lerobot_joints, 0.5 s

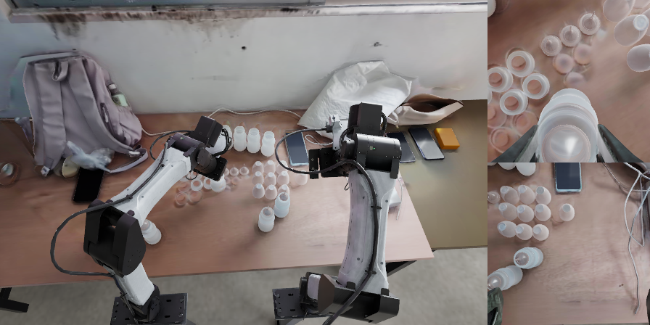R joints -13 76 99 -85 -5 -12, 267 -276 325, 48 -2 -88, 0 -100 2, 98. L joints -29 101 88 -54 0 0, 365 32 171, 34 -18 -92, -48 -88 0, 38. Camera -116 -43 933, 55 -2 -83, -5 -100 -1
{"right_j1.pos": -13.3, "right_j2.pos": 75.6, "right_j3.pos": 98.7, "right_j4.pos": -84.8, "right_j5.pos": -5.2, "right_j6.pos": -12.0, "right_grip.pos": 100, "left_j1.pos": -28.8, "left_j2.pos": 100.6, "left_j3.pos": 88.0, "left_j4.pos": -54.4, "left_j5.pos": -0.3, "left_j6.pos": 0.2, "left_grip.pos": 39}

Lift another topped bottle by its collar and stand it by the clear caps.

{"right_j1.pos": -13.3, "right_j2.pos": 75.6, "right_j3.pos": 98.7, "right_j4.pos": -84.8, "right_j5.pos": -5.2, "right_j6.pos": -12.0, "right_grip.pos": 100, "left_j1.pos": -35.0, "left_j2.pos": 106.3, "left_j3.pos": 88.1, "left_j4.pos": -48.3, "left_j5.pos": -0.3, "left_j6.pos": 0.7, "left_grip.pos": 34}
